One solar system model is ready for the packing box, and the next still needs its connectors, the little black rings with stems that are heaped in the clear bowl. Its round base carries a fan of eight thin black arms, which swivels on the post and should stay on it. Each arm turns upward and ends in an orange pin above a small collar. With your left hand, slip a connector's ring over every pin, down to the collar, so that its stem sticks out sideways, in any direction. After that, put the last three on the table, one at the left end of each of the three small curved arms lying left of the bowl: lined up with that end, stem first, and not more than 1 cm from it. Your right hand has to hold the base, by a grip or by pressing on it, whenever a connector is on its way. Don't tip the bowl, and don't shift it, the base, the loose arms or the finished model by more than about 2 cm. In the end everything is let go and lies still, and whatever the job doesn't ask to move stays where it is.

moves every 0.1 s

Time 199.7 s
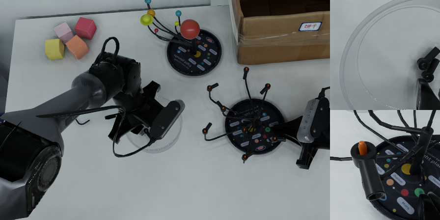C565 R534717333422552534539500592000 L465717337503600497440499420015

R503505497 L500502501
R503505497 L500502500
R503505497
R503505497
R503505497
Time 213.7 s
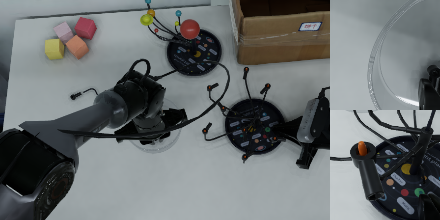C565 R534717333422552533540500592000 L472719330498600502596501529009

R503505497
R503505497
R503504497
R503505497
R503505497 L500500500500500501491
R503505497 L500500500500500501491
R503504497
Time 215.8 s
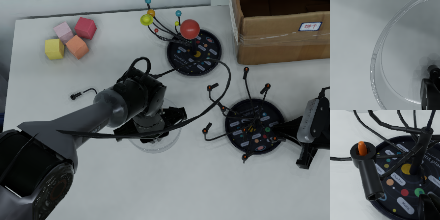C565 R534717333422552533540500592000 L472718331497600502596502529005

R503505497 L475462510505496497496
R503504497 L459465515504493497496
R503505497 L444476519502490499496
R503505497 L438483520501489500496
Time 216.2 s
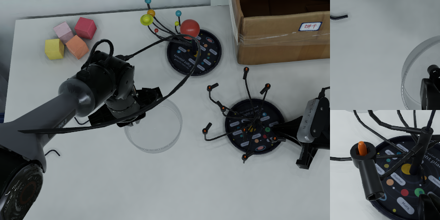C565 R534717333422552533540500592000 L462707337500600507593498536006

R503504497 L436491520500489500496
R503505497 L436496520500489500496
R503505497 L443501520499491499496
R503504497 L449507519498491499496
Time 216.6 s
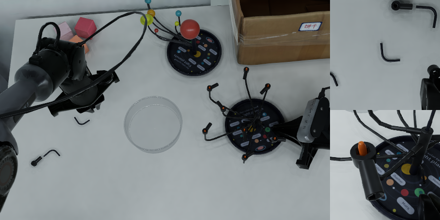C565 R534717333422552533540500592000 L441706345498600508588498548006

R503504497 L461514513497494499496
R503505497 L471518509496495500496
R503505497 L484516504496497500496
R503504497 L492513502496499499496
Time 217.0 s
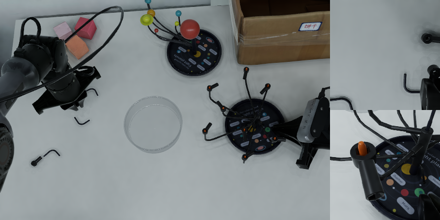C565 R534717333422552533540500592000 L430713349497600503584501554006

R503504497 L496506500
R503505497 L498501499
R503505497 L499499499
R503505497 L499498499
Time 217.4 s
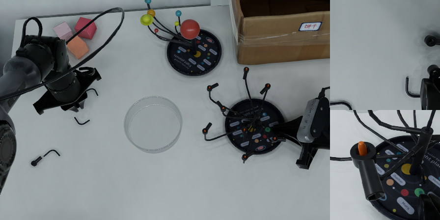C565 R534717333422552533540500592000 L430714349497600502585502553006

R503504497 L499498499
R503505497 L499498499
R503505497 L499498499
R503505497
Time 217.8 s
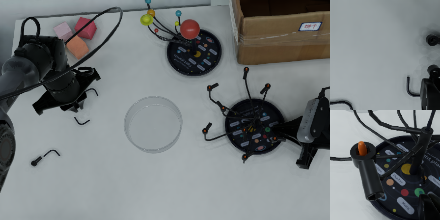C565 R534717333422552533540500592000 L429714349498600501585502553006

R503505497
R503505497
R503505497
R503504497 L496500499
R503505497 L493501498
R503505497 L491503497499501499496
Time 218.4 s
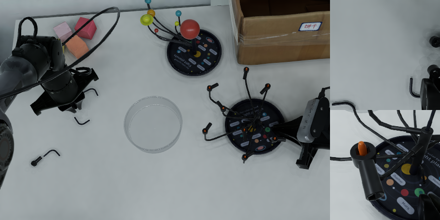C565 R534717333422552533540500592000 L428714349498600500585502553006

R503505497 L490504496
R503505497 L492505496
R503505497 L495507496
R503505497 L498510498
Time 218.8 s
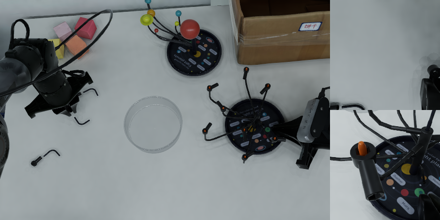C565 R534717333422552533540500592000 L426715347499600499585502553006

R503505497 L499513500
R503505497 L500514501
R503505497 L500515500
R503505497 L500511499
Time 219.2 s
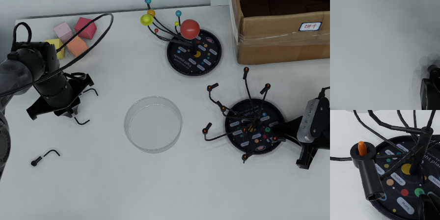C565 R534717333422552533540500592000 L425718348499600499585501553006

R503505497 L500508499
R503504497 L500506499
R503505497 L500506499
R503505497 L500506499
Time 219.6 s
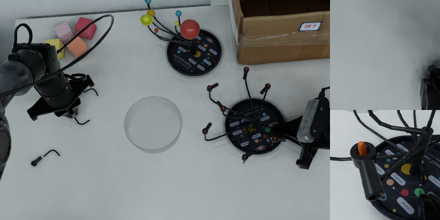C565 R534717333422552533540500592000 L425719348499600499585501553006

R503505497 L500504499
R503505497 L500502499
R503505497
R503505497
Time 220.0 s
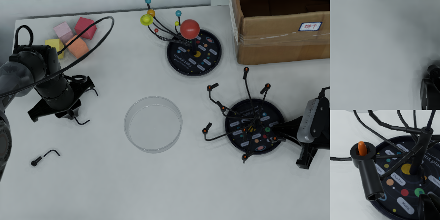C565 R534717333422552533540500592000 L425719347499600499585501553006

R503505497
R503505497 L500500500500501500514
R503504497 L500500500500501500508
R503504497
R503505497
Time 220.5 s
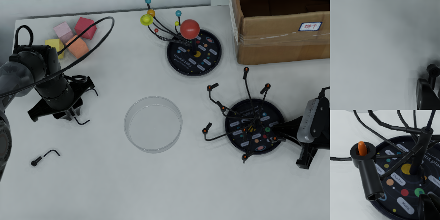C565 R534717333422552533540500592000 L425719347499600499585501552014

R503505497
R503504497
R503504497 L500493500
R503505497 L500486500
R503505497 L500473500503504500500
R503504497 L500461501507509500500
R503504497 L500448499513520501540
R503504497 L500442496517529503540
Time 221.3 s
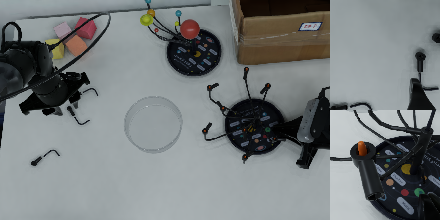C565 R534717333422552533540500592000 L425710347499600505590498544028

R503505497 L500443492519533505532
R503505497 L500446491520534507513
R503504497 L500456487517528507500
R503504497 L500465484514522506500
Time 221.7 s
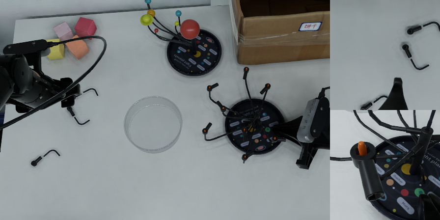C565 R534717333422552533540500592000 L425694343501597525600497507059

R503504497 L500477486509514504500
R503504497 L500485488506508503500
R503505497 L500490494504504502500
R503505497 L500493499503501501500
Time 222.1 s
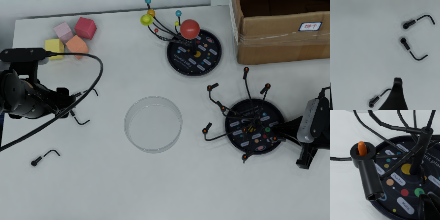C565 R534717333422552533540500592000 L425689338501595531600500495059

R503504497 L500494502
R503504497 L499494502
R503504497 L499494502
R503504497 L500494502
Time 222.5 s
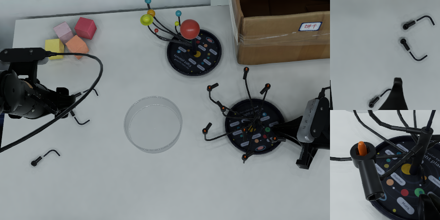C565 R534717333422552533540500592000 L425689338502595532600500495059

R503504497 L500495502
R503504497 L499497501
R503504497 L499498501
R503504497
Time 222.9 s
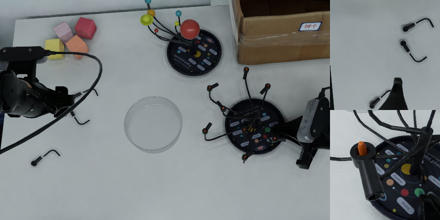C565 R534717333422552533540500592000 L424688339501594533600501494059

R503504497
R503504497
R505497496
R506491495
R513480492
R519470490
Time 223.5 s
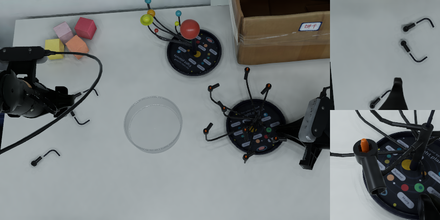C565 R537716331424557532540501592000 L424688339501594533600501494059

R530465487501500501540
R537463485502499502540
R536469483502499503540
R530475483502498504528
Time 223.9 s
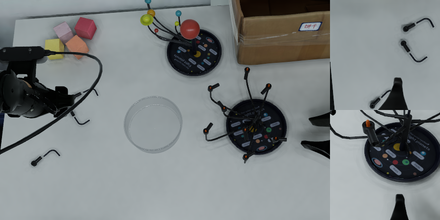C565 R550710327426559533541501591050 L424688339501594533600501494059

R518482486503499505515
R507484491503499504505
R499485495503498504500
R496485497503498504500
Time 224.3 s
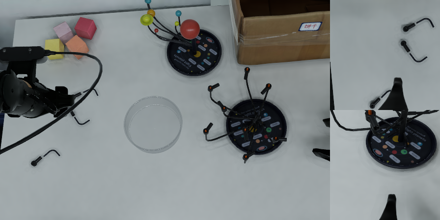C565 R554709325426558534543502590059 L424688339501594533600501494059

R496485498503498504500
R496485498503498503500
R496485498503498503500
R496488498503498503500
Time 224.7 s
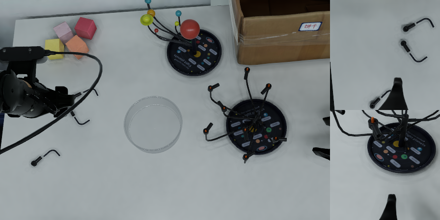C565 R554707325425556534542501591059 L424688339501594533600501494059

R498493498
R499497499
hold
hold
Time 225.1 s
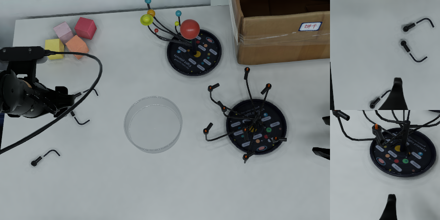C565 R553705324423554534541500591059 L424688339501594533600501494059

hold
hold
hold
hold
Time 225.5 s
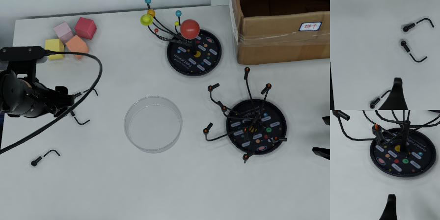C565 R553705324423554534541500591059 L424688339501594533600501494059

hold
hold
hold
hold
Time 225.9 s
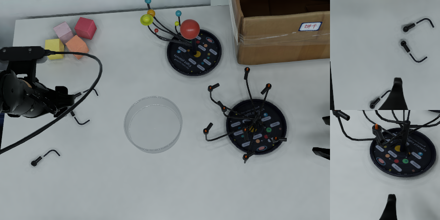C565 R553705324423554534541500591059 L424688339501594533600501494059

hold
hold
hold
hold
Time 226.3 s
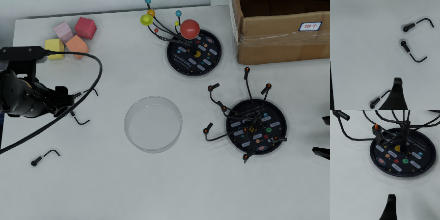C565 R553705324423554534541500591059 L424688339501594533600501494059

done
